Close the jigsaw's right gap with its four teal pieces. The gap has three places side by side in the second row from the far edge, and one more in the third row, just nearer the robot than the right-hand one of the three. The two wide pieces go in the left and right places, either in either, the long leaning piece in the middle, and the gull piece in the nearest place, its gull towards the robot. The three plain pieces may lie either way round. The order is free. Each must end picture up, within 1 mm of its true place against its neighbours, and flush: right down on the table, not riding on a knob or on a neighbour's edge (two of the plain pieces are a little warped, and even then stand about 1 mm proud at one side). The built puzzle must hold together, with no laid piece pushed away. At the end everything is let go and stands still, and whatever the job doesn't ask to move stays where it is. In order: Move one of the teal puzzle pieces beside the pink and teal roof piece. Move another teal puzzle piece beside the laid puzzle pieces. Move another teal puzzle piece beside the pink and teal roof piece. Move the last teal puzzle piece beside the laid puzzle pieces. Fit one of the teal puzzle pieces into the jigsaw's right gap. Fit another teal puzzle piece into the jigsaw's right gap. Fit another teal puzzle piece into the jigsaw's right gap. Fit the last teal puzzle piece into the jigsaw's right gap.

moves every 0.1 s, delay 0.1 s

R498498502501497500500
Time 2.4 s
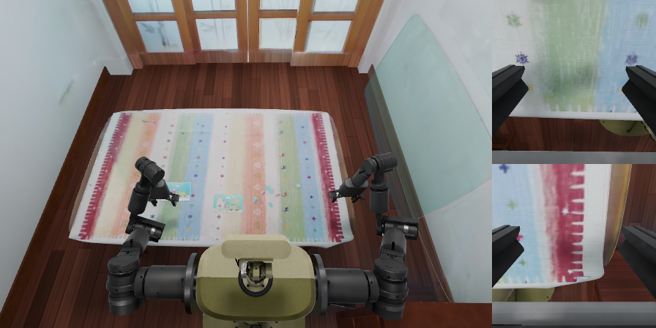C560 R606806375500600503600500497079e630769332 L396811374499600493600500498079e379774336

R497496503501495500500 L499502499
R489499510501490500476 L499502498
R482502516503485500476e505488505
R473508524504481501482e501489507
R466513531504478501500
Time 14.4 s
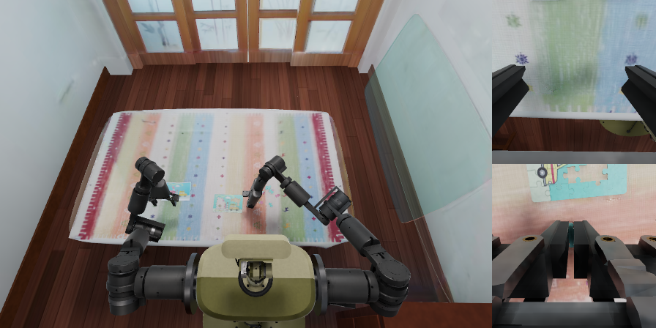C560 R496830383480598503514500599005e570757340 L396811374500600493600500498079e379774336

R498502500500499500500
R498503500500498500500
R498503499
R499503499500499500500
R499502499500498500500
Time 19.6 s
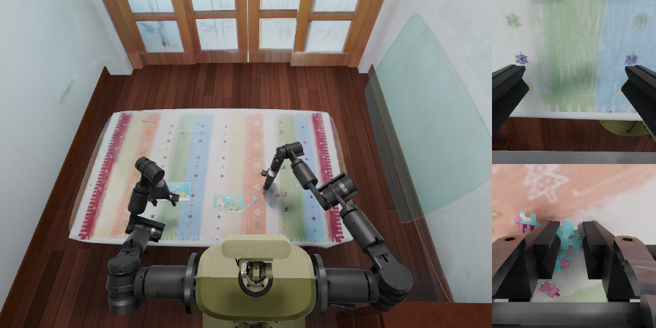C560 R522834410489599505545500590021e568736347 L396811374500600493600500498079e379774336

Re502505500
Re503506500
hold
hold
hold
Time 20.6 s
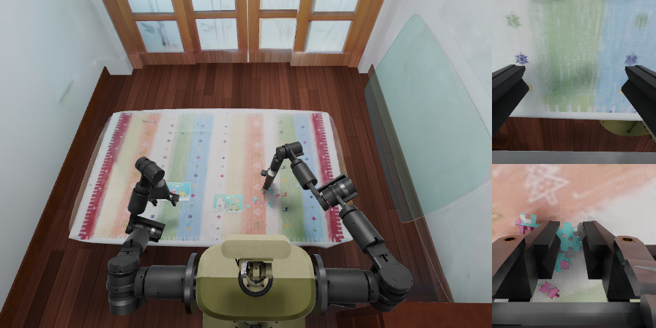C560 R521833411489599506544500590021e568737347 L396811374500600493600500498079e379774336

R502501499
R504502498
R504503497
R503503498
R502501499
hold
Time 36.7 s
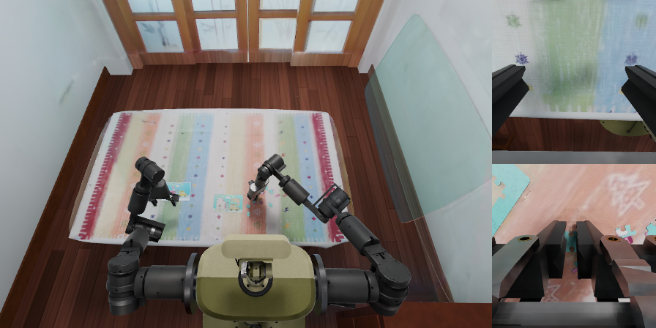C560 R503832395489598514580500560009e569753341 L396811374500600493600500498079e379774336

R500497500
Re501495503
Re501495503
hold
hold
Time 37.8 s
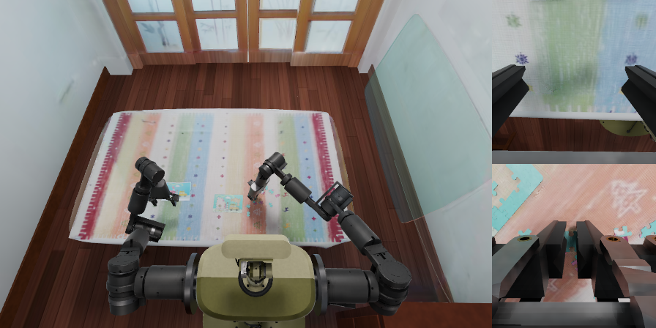C560 R503828392487598513570500571009e572753343 L396811374500600493600500498079e379774336

R501497478500481500500
R501499477500479500500
R501501477500477501500
R501505480500478501500
R501508483500481500500
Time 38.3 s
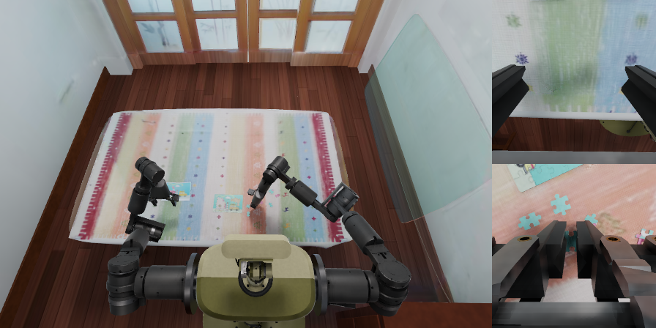C560 R503828380483598507535500594009e579757343 L396811374500600493600500498079e379774336

R501510491500484500500
R501511497500486501500
R500509499500490500500
R500507500500493500500
R500504500500496500500
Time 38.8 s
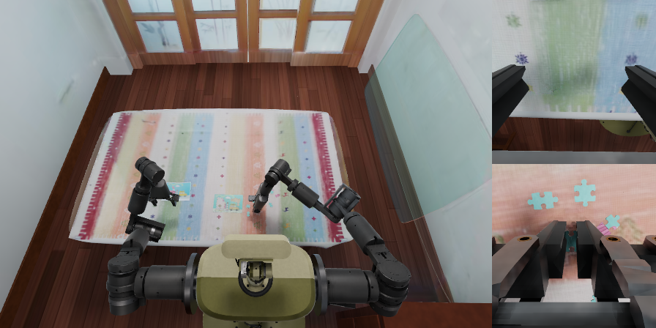C560 R503832378481598503511499599009e581758343 L396811374500600493600500498079e379774336

R500503500
R500501500500500500517
R500500500500500500517
R500500500500500500513
hold
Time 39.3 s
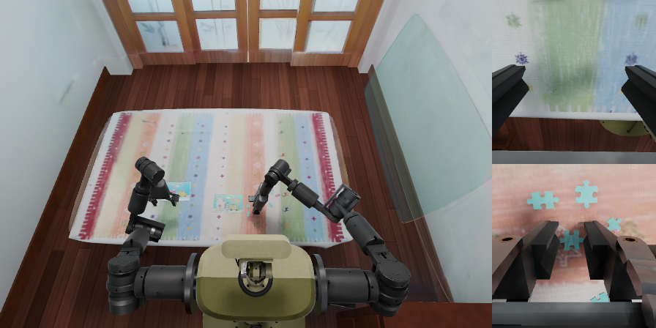C560 R503833378481598503511500599024e581758343 L396811374500600493600500498079e379774336

hold
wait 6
R501497500500500499500
R502493500500500498500
R510488503499500496533
R518485507499500493533
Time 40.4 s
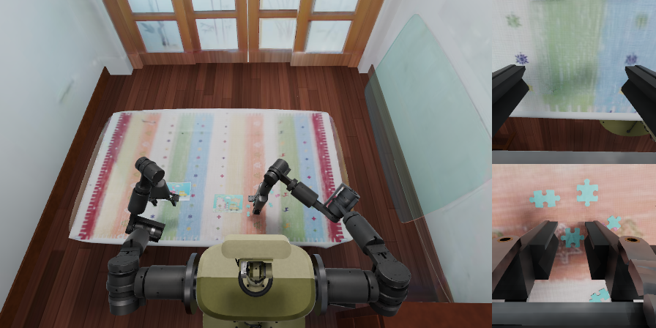C560 R505831378485599502511500599034e580756344 L396811374500600493600500498079e379774336

R531483512499500491523
R543482515499500491505
R539489513500500492500
R531497511500500494500
R516505506
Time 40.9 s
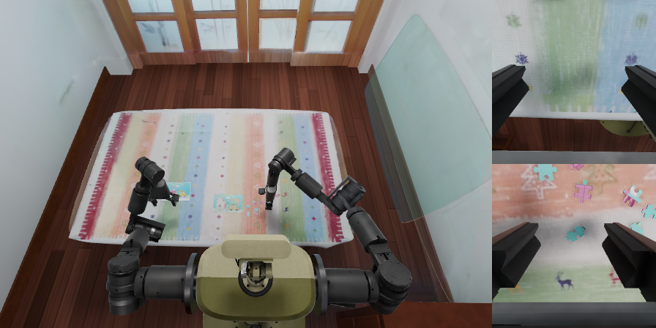C560 R523824384499600500510500599057e582749347 L396811374500600493600500498079e379774336

R505510502
R501506500
hold
hold
hold
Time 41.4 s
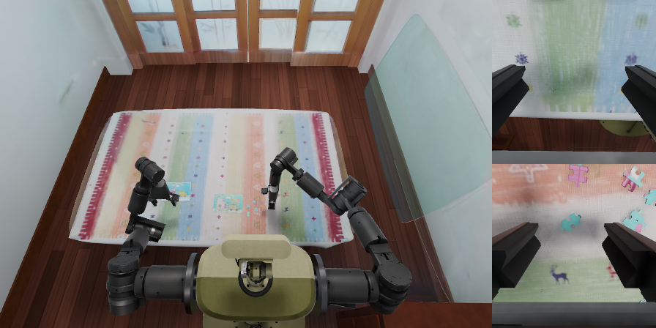C560 R525826384500600500511500599057e584750347 L396811374500600493600500498079e379774336

R500500500500506500500
R500499500500511501500
R501500500500519501481
R502502501500528501481
R502503501501536501487
R503503501501541502500
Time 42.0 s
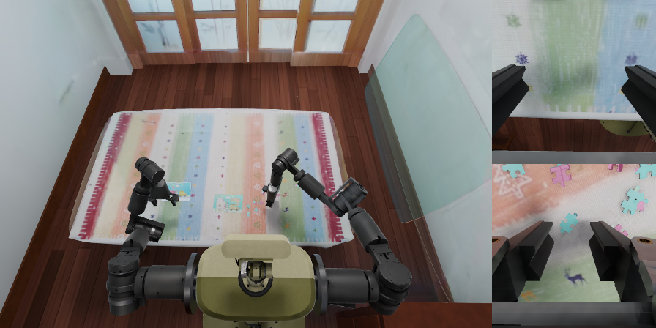C560 R526827385498600502555500583034e585753346 L396811374500600493600500498079e379774336

R503504501501542502500
R504505501502543501500
R503504501502542501500
R502504500502542501500
R502505500502543500500
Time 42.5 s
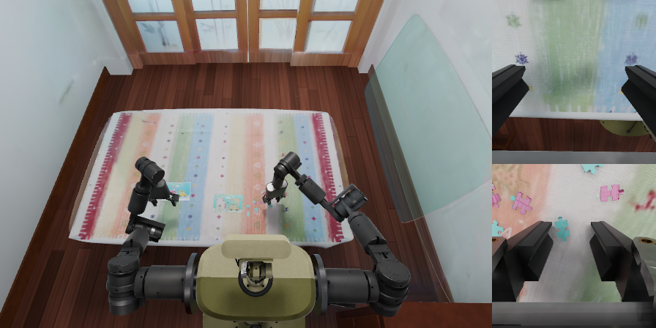C560 R528829386499600507599500513035e584759343 L396811374500600493600500498079e379774336

R501505500502542500500
R500505500502542499500
R500505499501543499500
R499504499502542499500
R498503499502542498500
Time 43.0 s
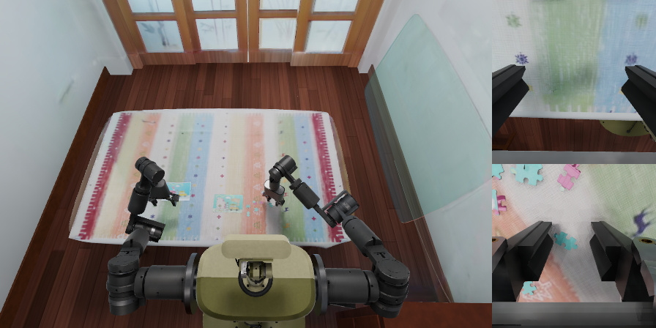C560 R528831386507599509575501434035e577763339 L396811374500600493600500498079e379774336

R498502498501533499500
R498501498500523499500
R499501499500511500500
hold
hold
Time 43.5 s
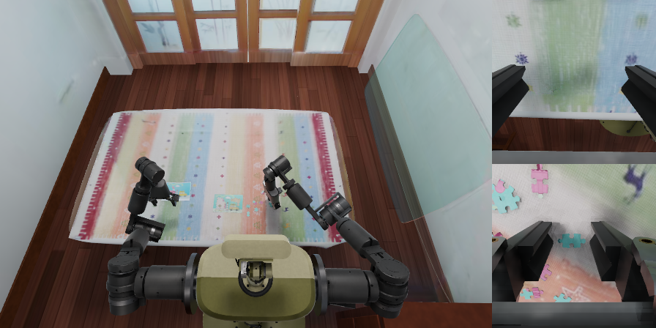C560 R527832386511599506546501411035e571762337 L396811374500600493600500498079e379774336

hold
hold
hold
R499504499500500500488
R499508499500500500488
R499507499500500500491
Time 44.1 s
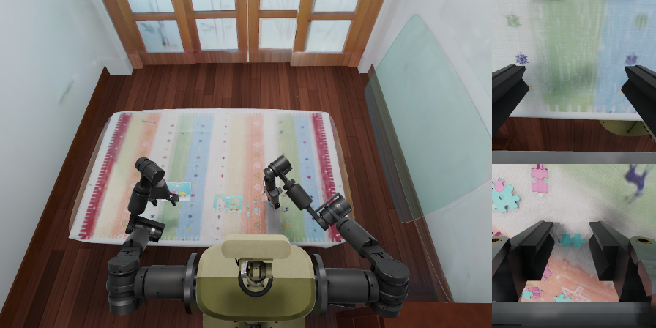C560 R527833385510599506546501411021e571763337 L396811374500600493600500498079e379774336

R500504499
hold
Re502496503
Re502496503
hold
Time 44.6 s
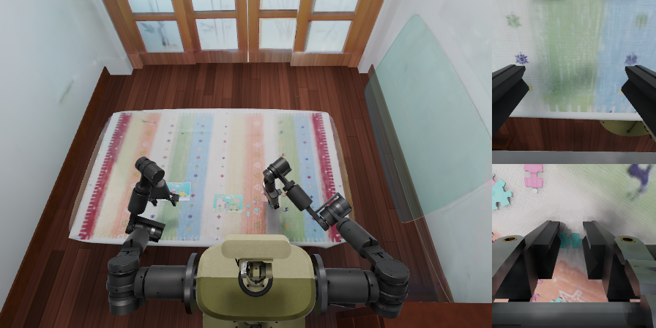C560 R527835385511599506546500411021e571763337 L396811374500600493600500498079e379774336

hold
hold
hold
hold
hold
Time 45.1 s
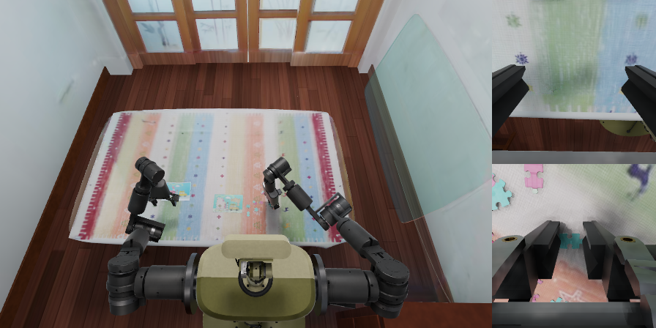C560 R527835385511599506546500411021e571763337 L396811374500600493600500498079e379774336

hold
R498500501
R498500503
R499500503
hold
hold
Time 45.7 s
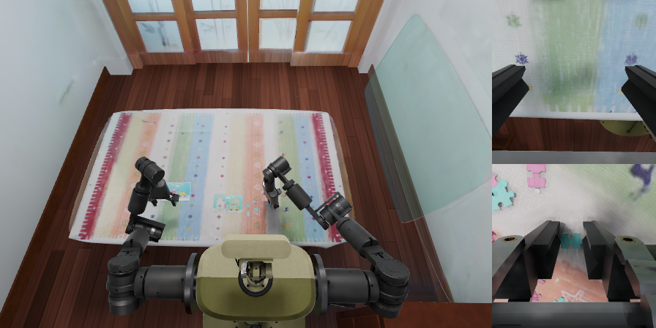C560 R526835385511599505546500411021e571762338 L396811374500600493600500498079e379774336

hold
R499500500500500500492
R499500500500500500492
R500500501500500500494
hold
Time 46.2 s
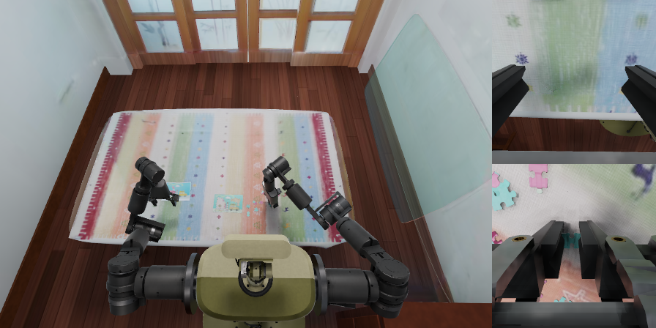C560 R526835385511599506545500411013e571762338 L396811374500600493600500498079e379774336

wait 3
R500499500
hold
hold
R500497500
R500494500
R500492500e504493506
R500491499e505492506
R501493500
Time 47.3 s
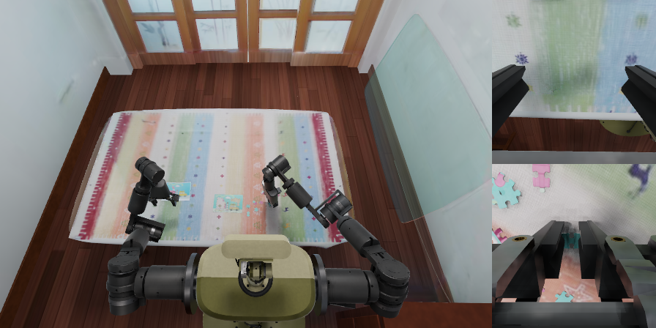C560 R526832385511599505546500411013e571760339 L396811374500600493600500498079e379774336

R501495500
R500497500
hold
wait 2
R499498499500497500500
R497496499500493500500
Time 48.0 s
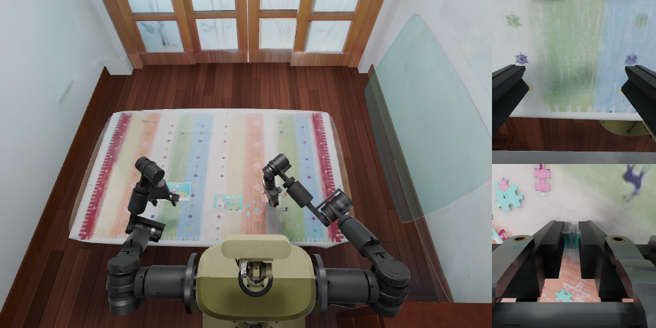C560 R526830385511599506547500412013e572759340 L396811374500600493600500498079e379774336

R493496497500488499500
R491496495501484499500
R488496494501480500500
R485497493500476500500
R482498491500473500500
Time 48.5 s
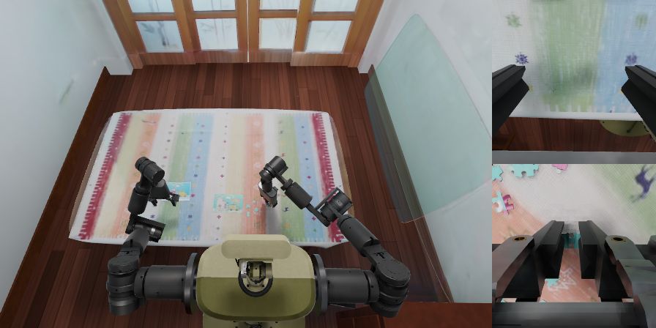C560 R521829383509599509574499433013e571759340 L396811374500600493600500498079e379774336

R480498490501472500500
R480498490501472499500
R480499490501471499500e500493503
R480499491501471500500e501494503
R480499491501471500500
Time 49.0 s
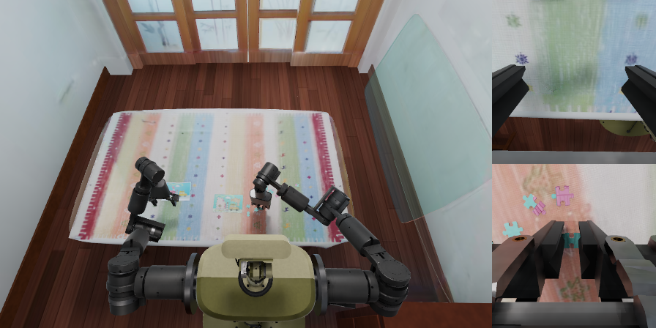C560 R510828377503599514599499484013e570757340 L396811374500600493600500498079e379774336

R480500490501472500500
R480500490500472500500
R480501490500472501500
R479501490501472501500
R480501490501471500500
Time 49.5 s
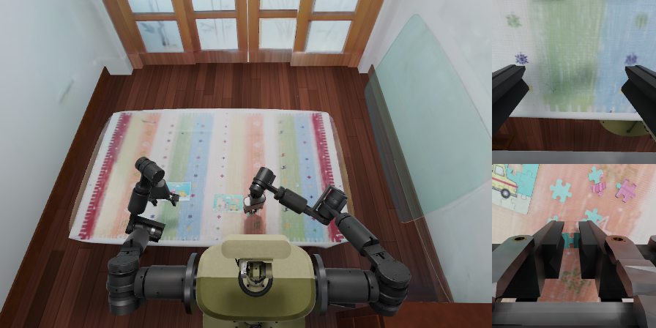C560 R499828372494599515592499538013e569756340 L396811374500600493600500498079e379774336

R480501490501471501500
R480502491500472501500
R480503491500472500500
R482503491501472501500
R483503491500472501500
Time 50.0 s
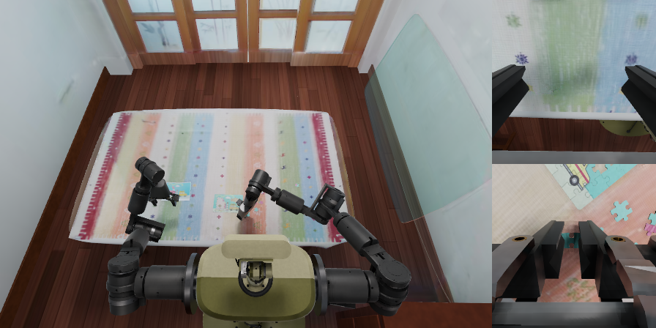C560 R489829368486598511561500579013e567754340 L396811374500600493600500498079e379774336

R487505494500473501500
R490506496500475501500
R495508497500480501500
R499508499500484501500
R500507500500488500500
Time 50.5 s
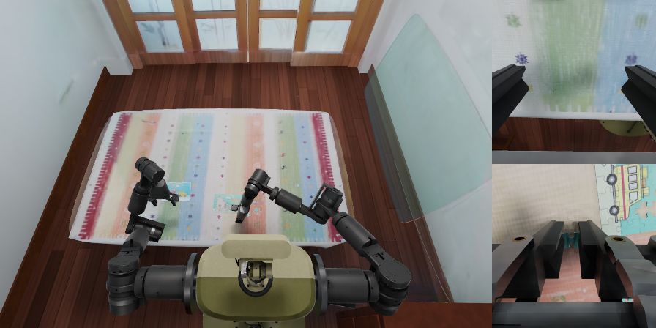C560 R483832366481598503515499599013e566753340 L396811374500600493600500498079e379774336

R500505500500492500500
R500503500500496500500
R500502500
R500501500500500500517
R500500500500499500517
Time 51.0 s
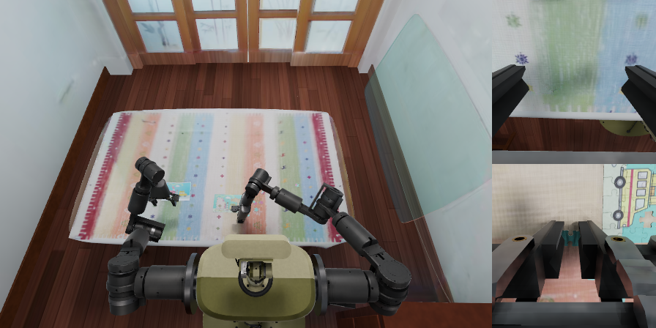C560 R484834366481598502508499600017e566753340 L396811374500600493600500498079e379774336

R500500500500499500513
hold
hold
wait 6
R501497500 L504500501500503500500
R503493500500500499500 L507500502500506500500
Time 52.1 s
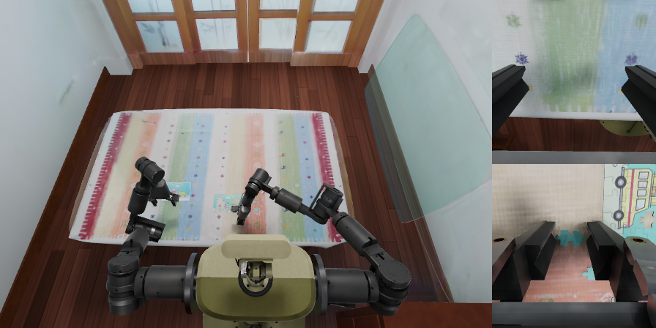C560 R484834366481598502507500600029e567753340 L397811374499600493600501497079e379774336

R512489499500501498513 L516501505501511500483
R520487497500501497513 L525502507501516500483e496491507
R535486496499500496510 L539505510501521500488e501488512
R546484495500500495500 L549507512501524500500
R551486495500500495500 L552507513501525499500
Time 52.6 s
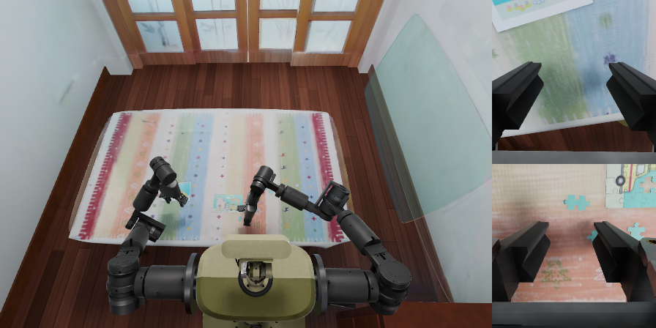C560 R498827363487599501508500600040e576752344 L414813378497600495593501464060e383770341

R551488495500500495500 L552507513501525499500
R551489495500500495500 L552508513501524499500
R551490495499500496500 L553508514501524499500
R552491495499501495500 L553508514501525499500
R551491494500500495500 L552508513501525499500
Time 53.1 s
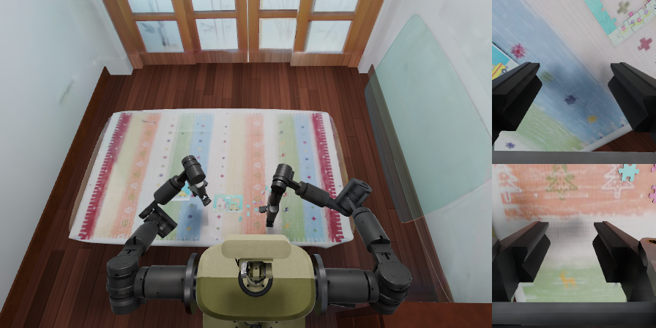C560 R525821359496600500508501600040e595752347 L443818385498600498565500424060e398765348

R551491494500500496500 L552508513501524499500
R552492494e539505496 L553508513501524499500
R538495496e530506495 L553510512500524499500
R524498497 L552510512500524499500
R511499499 L541509509501524499500
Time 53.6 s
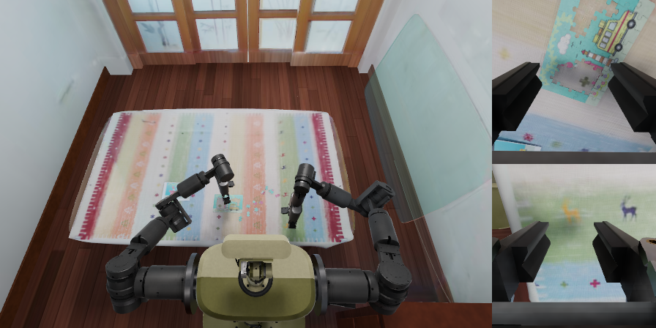C560 R546817356500600500508500600040e611752346 L468823390499600499527500404060e414757352

R503500500 L530509505501524498500
L517509501500519499500
L507509499500513500500
L504506499500506500500e505507496
L502504499e505508495
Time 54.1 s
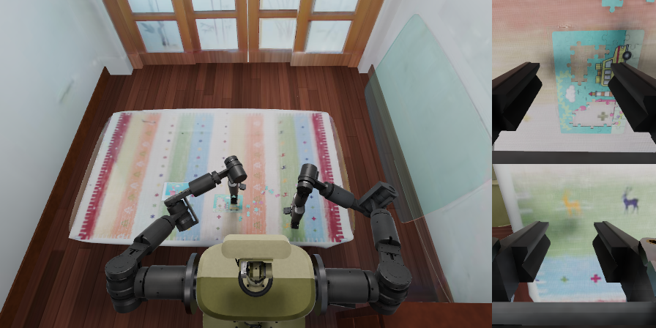C560 R548817356500600500508500600040e613752346 L480827392500600501492501400060e423753352

L501502499
hold
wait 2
L501496499
L501492498
L510492491500501499467
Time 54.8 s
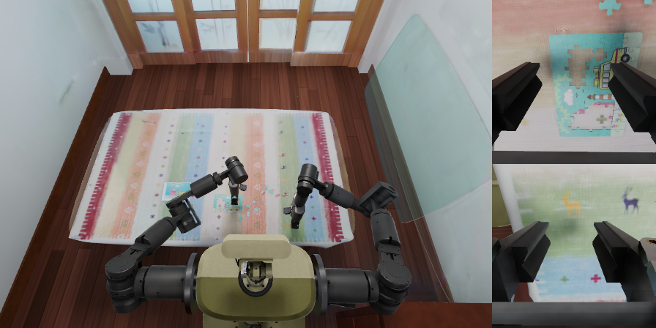C560 R548817356500600500508500600040e613752346 L480827391500600501492501400060e426754350

L519492484500501500467
L525502481500501500477
L527513479
L519515486500501500506
L510515494
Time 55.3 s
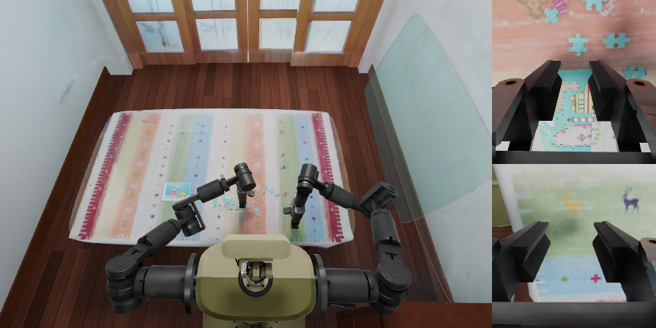C560 R548817356500600500508500600040e613752346 L492828382500600501490501401026e431756348

L506510498
L503506498
L501503499e504505496
Le503505496
hold
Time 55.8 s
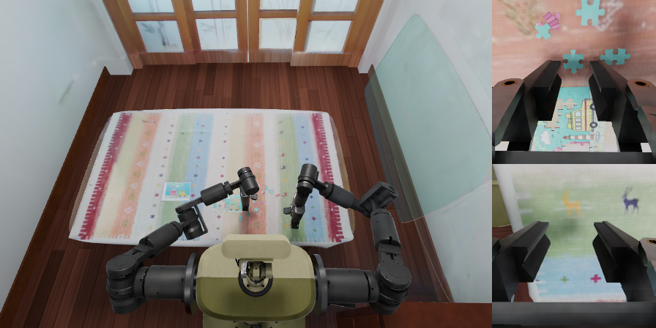C560 R548817356500600500508500600040e613752346 L493832382501600501490501401026e434758346

hold
hold
L500504500500500500488
L500507501500500500488
L500506502500500500491
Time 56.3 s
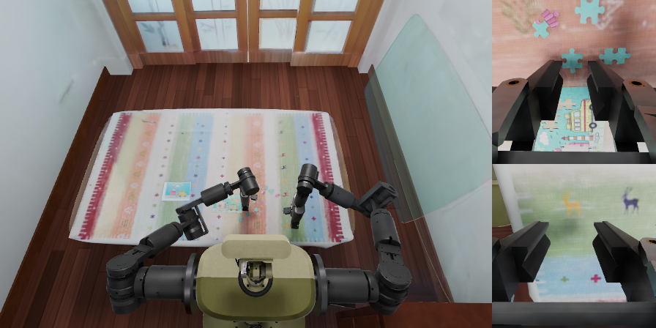C560 R548817356500600500508500600040e613752346 L493833382500600500490501400012e434758346

L500504501
hold
hold
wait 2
L501502501
L502503501
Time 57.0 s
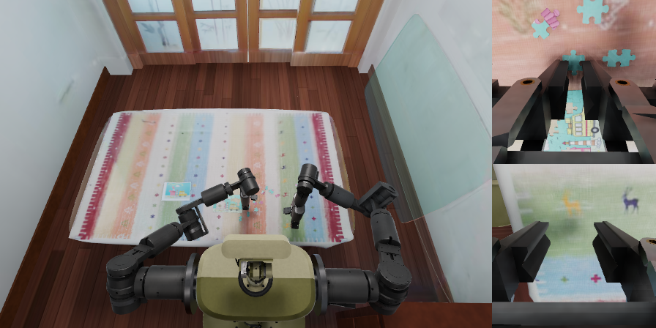C560 R548817356500600500508500600040e613752346 L493834382501600500490500400012e434759345

L502502501
hold
hold
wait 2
L500500500500500500494
L500500500500500500494
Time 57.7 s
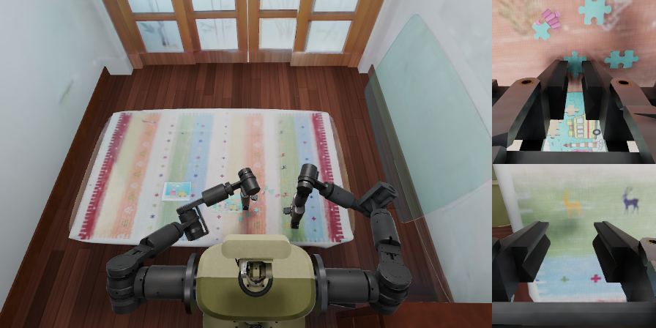C560 R548817356500600500508500600040e613752346 L494835382500600500490500401011e435758345

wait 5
L500499500
hold
hold
L500497500
L500495500
L500493500
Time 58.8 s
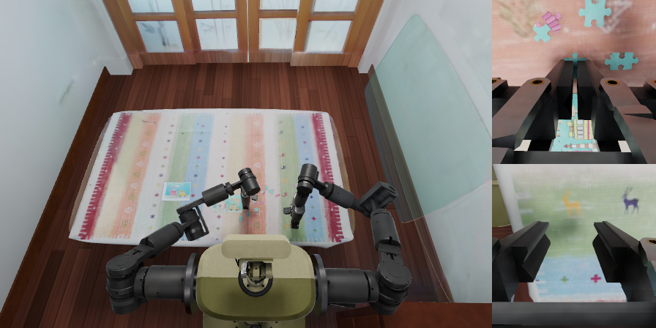C560 R548817356500600500508500600040e613752346 L494835382500600501490501401004e435758345

L500491500
L500492500
L500494500
L500497500
hold
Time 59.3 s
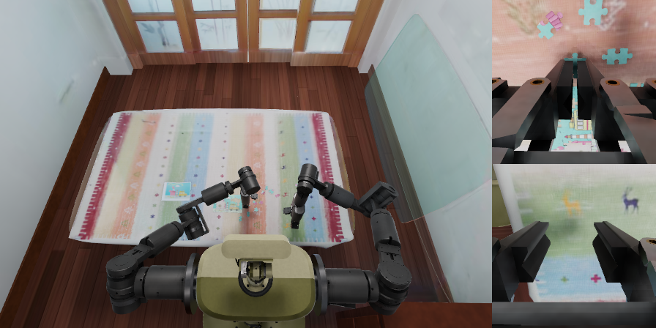C560 R548817356500600500508500600040e613752346 L494831382500600501490501401004e434757346

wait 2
L498498501
L495496502500499500500
L491496504
L488497505
L489498504500499500500
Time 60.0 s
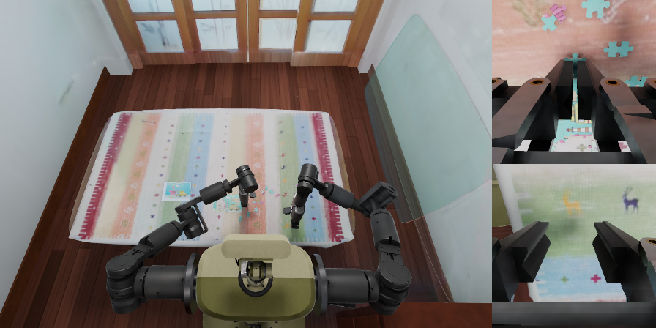C560 R548817356500600500508500600040e613752346 L491830383500600501491501400004e433757347

L489499505
L487500505
L486500505500499500500
L487499505
L488499505
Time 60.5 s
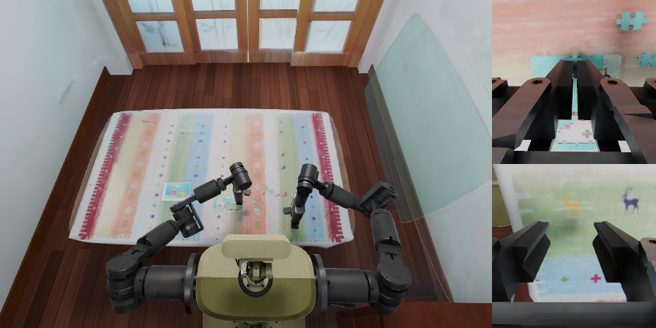C560 R548817356500600500508500600040e613752346 L484829386500600501492501400004e427758348

L488500505
L488501505500499500500
L489501504
L491500504
L492500503
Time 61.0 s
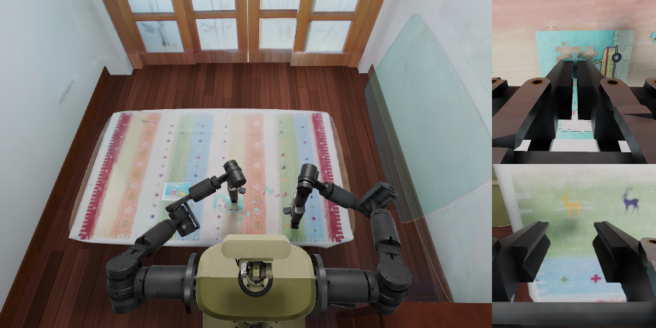C560 R548817356500600500508500600040e613752346 L478829389500600501493501400004e423759349

L492501503
L493501503500499500500
L494501502
L494501502
L495500502
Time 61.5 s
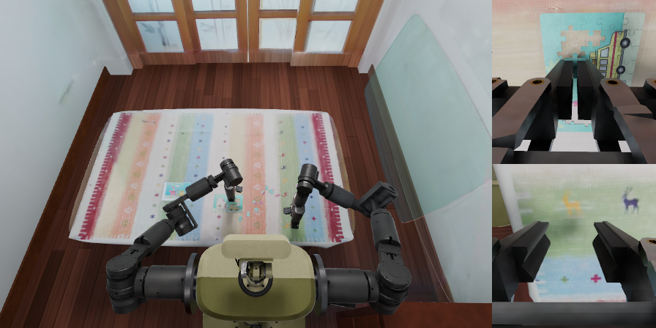C560 R548817356500600500508500600040e613752346 L475829391501600501494501400004e420760349

L496500502
L497501502
L497502501
L497502501500499500500
L497502501
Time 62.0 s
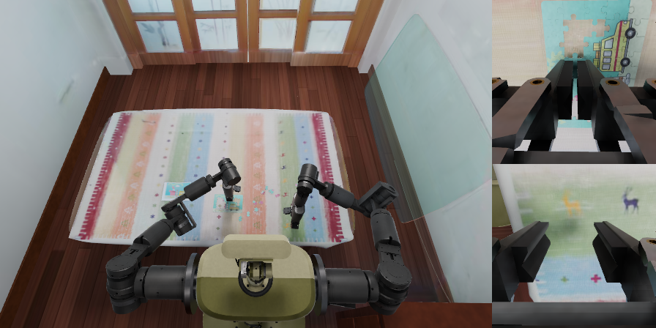C560 R548817356500600500508500600040e613752346 L473830391500600501494501400004e419760350

L497501501
L497501501
L498501501
L499501501
L500502501
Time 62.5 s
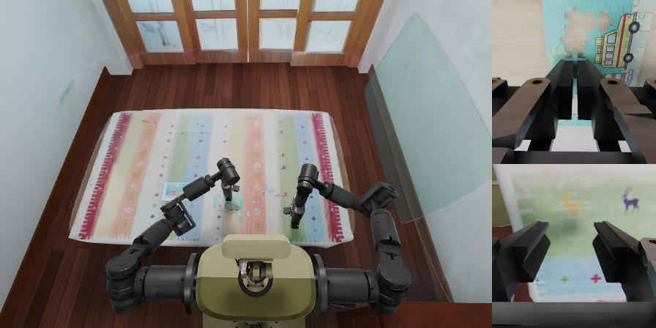C560 R548817356500600500508500600040e613752346 L472830392500600501495501400004e418760350

L500502500
L501502500
L502502500
L501502500
L501502499
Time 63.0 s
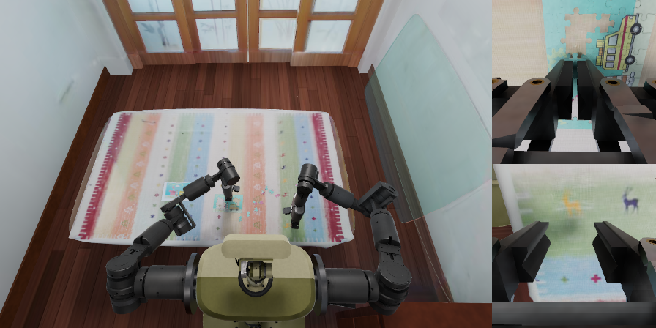C560 R548817356500600500508500600040e613752346 L472831392501600501495501400004e418760349

hold
L501502500
hold
hold
hold
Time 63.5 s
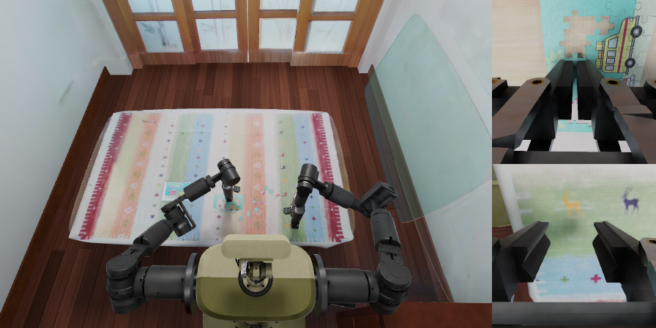C560 R548817356500600500508500600040e613752346 L473832391501600501495501400004e418761349

hold
hold
L501502500
L502505500
L502504500
L502503500
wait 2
